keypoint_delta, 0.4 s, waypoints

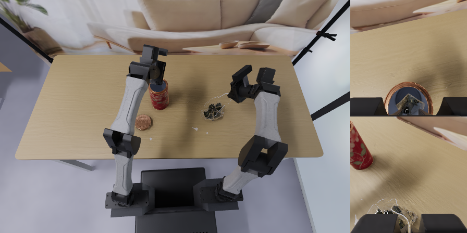R 274 731 454, -50 66 56, 76 2 65, 4. L -80 689 509, 17 77 62, 97 0 -26, 25. Camera 905, 1 91 42, 100 -1 0

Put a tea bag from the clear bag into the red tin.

R499501499505499504498499498 L502552518486520474498520470
